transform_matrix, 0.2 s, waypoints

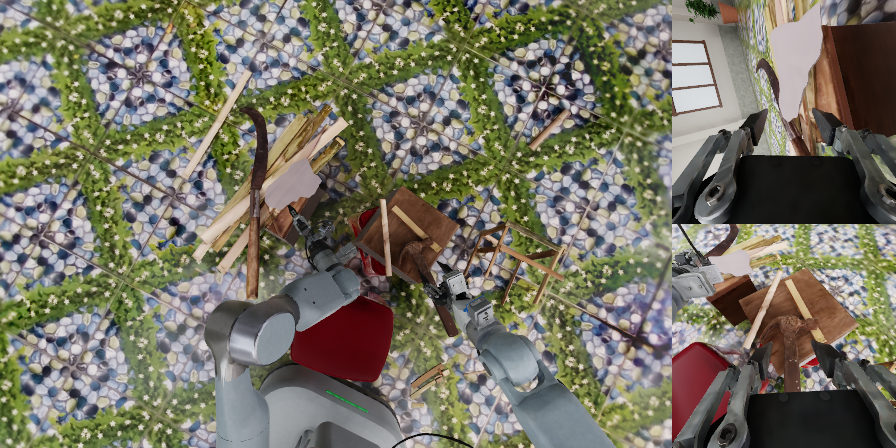R 563 13 475, 36 46 -81, 78 -62 0, 57. L 542 438 352, 43 77 -47, -26 -39 -88, 63. Camera 509 282 1317, 6 2 -100, 44 -90 1
right matrix: 0.505 0.783 0.363 0.563 0.632 -0.622 0.463 0.013 0.588 -0.004 -0.809 0.475; gripper: 0.057
left matrix: 0.866 -0.262 0.426 0.542 -0.499 -0.389 0.775 0.438 -0.038 -0.883 -0.467 0.352; gripper: 0.063

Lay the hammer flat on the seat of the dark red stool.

right matrix: 0.506 0.784 0.361 0.566 0.632 -0.621 0.463 0.017 0.587 -0.006 -0.810 0.455; gripper: 0.056
left matrix: 0.868 -0.260 0.423 0.542 -0.495 -0.385 0.779 0.438 -0.040 -0.885 -0.463 0.353; gripper: 0.064
